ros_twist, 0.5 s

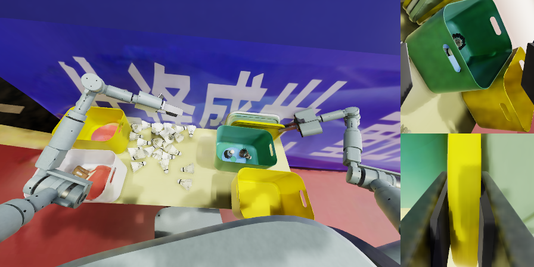R 525 -617 198, 20 74 -64, 96 -26 0, 12. L 592 -14 361, -11 -88 -47, -57 -33 75, 68. Base. Head -11 58. Camera 170 -13 850, 51 -15 -85, -18 -98 6

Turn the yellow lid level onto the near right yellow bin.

right_twist: {linear: {x: -0.003, y: 0.000, z: 0.167}, angular: {x: 0.00, y: 0.02, z: 0.00}}
right_gripper: {position: 0.000}
left_twist: {linear: {x: 0.000, y: 0.000, z: 0.000}, angular: {x: 0.00, y: 0.00, z: 0.00}}
left_gripper: {position: 0.068}
cmd_vel: {linear: {x: 0.000, y: 0.000}, angular: {z: 0.000}}
head: {pan: 0.00, tilt: 0.00}
